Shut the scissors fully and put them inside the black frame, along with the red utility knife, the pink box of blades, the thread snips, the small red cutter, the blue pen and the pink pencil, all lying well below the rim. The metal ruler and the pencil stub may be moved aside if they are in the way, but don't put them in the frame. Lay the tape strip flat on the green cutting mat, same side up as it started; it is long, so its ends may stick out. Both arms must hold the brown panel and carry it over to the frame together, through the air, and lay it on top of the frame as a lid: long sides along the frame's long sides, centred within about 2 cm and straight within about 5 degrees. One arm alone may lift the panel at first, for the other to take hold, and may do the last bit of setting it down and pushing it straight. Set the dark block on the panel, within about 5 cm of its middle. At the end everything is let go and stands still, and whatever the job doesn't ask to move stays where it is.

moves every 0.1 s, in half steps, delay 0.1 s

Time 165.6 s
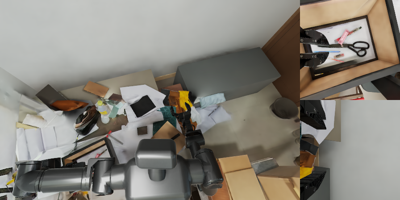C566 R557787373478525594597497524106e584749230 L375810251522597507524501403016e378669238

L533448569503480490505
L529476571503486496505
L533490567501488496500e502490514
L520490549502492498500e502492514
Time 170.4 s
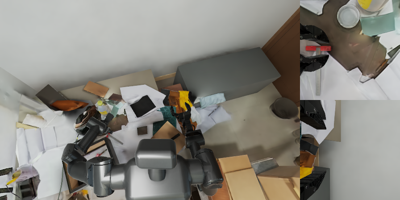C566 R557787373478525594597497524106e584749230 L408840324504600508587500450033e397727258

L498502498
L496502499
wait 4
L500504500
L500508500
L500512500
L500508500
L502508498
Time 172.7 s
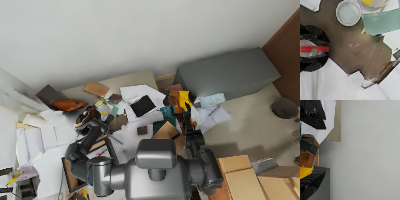C566 R557787373478525594597497524106e584749230 L408846325504600508587501450033e400730260

L500506498500500500474
L500502498500500500474
L500500500500500500480
L500500498498500500491
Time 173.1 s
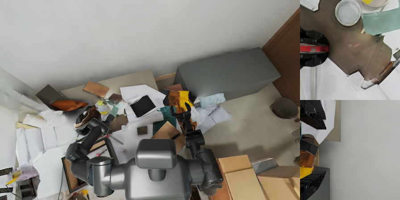C566 R557787373478525594597497524106e584749230 L408847325504600508587501450016e400730260

L500500498498500500491
L500500498500500500491
hold
hold
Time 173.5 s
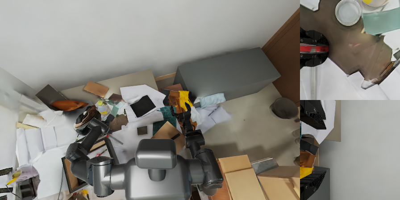C566 R557787373478525594597497524106e584749230 L408847325504600508587501450016e400730260

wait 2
L489500507
L476498515
L467482518
L470464516
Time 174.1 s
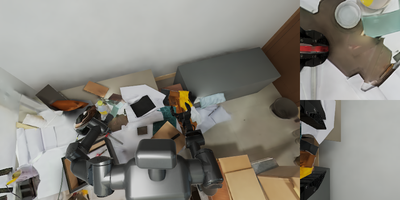C566 R557787373478525594597497524106e584749230 L404846326504600507587500450016e399728261

L481432520500506500490
L495406525502512500490
L500390532504518501490
L506386531502524500490
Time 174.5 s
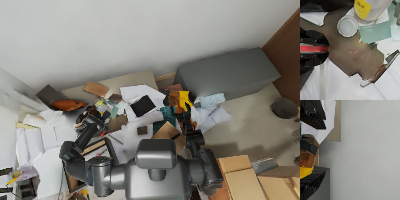C566 R557787373478525594597497524106e584749230 L402829329505600507583500444016e393720261

L500384516502528500490
L498384500502532500490
L486406456502532502490e452426449
L486428425502532500490e453416429
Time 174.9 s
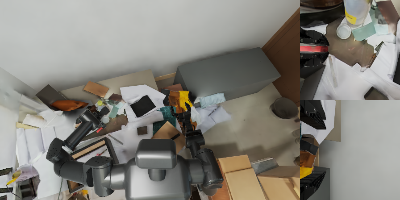C566 R557787373478525594597497524106e584749230 L402807328506600507569500428016e384706256

L486466411498524500490
L486486421500518502490
L488496426500516502490
L488496452500510500490
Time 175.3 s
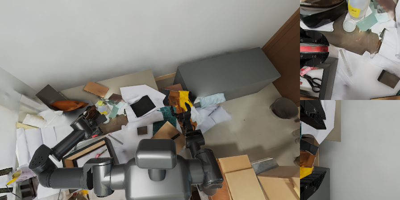C566 R557787373478525594597497524106e584749230 L399803312507600506558501418016e378692246

L489500450498508500490
L490500440500512500490
L484502423500514502490
L491502446498508502490
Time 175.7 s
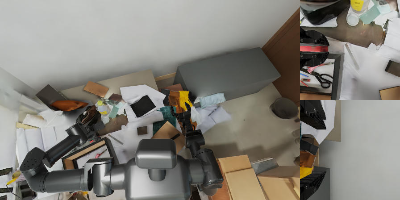C566 R557787373478525594597497524106e584749230 L397802301507600506551501414016e377680242

L491502446498508500490
L490500440500512500490
L480500421498514502490
L491500448498508500490
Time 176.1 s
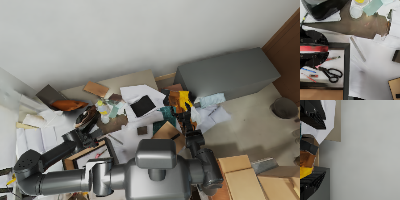C566 R557787373478525594597497524106e584749230 L395802289508600504545500411016e377671239

L489502446498508500490
L490500440502512500490
L484500421500512502490
L491500446498508500490
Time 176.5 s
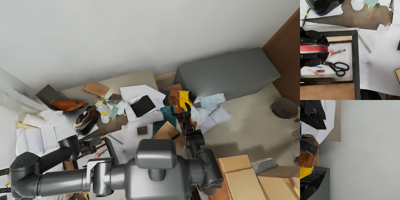C566 R557787373478525594597497524106e584749230 L393802278508600504538501408016e378663238

L491506446498510500490e505478509
L488508440500514500490e505478511
L482510421498514502490
L487508448498508502490
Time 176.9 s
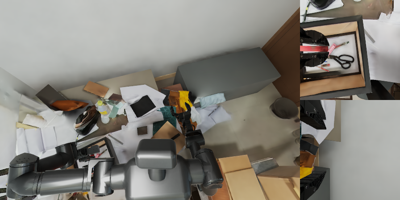C566 R557787373478525594597497524106e584749230 L391804266509600503530501405016e379659239

L488520452498508500490
L486532452502514500490
L487542434498516500490
L494526457498510500490
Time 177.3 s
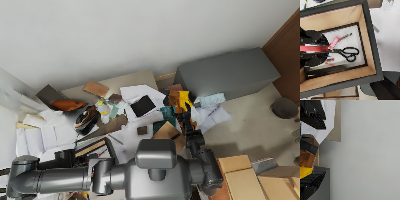C566 R557787373478525594597497524106e584749230 L389809256509600502521500402016e379662239

L494536471500510502490
L493556475502514500490
L495568463498514500490
L493542477500508500490
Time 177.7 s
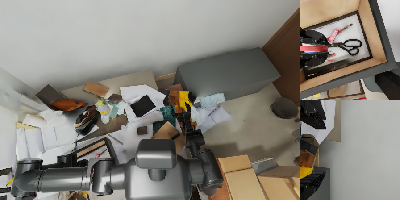C566 R557787373478525594597497524106e584749230 L388819250509600501512500401016e377670239

L496544487500508500490
L493562489500512500490
L500570488500514500490
L497548494500508500490
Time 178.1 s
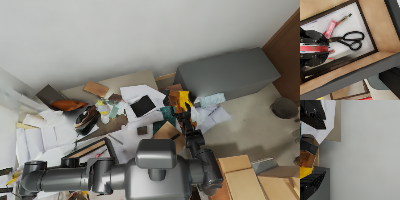C566 R557787373478525594597497524106e584749230 L387830247509600500504500400016e377680237

L496538497500506500490
L494536499502508502490
L499536496502506500490
L499530496500504500490
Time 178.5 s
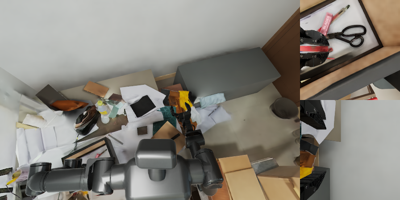C566 R557787373478525594597497524106e584749230 L387837246509600500500500400016e377688236

L496524499500504500490
L500518500
L498514502502504500490
L500512502
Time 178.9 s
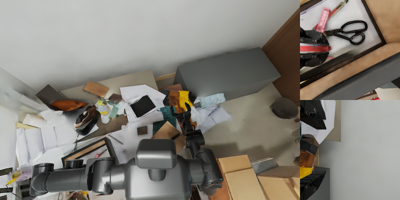C566 R557787373478525594597497524106e584749230 L387841245509600500498500400016e378692236

L500512502
L500510502500502500490
L500510502
L500510502
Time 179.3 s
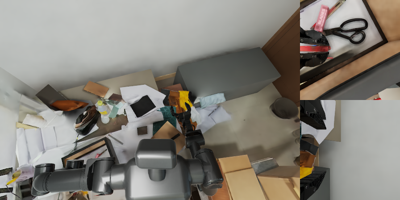C566 R557787373478525594597497524106e584749230 L387843244509600499496500400016e379694235

L500506502500502500515
L499502504500502500515
L499500504502500500512
L499500504502500500505
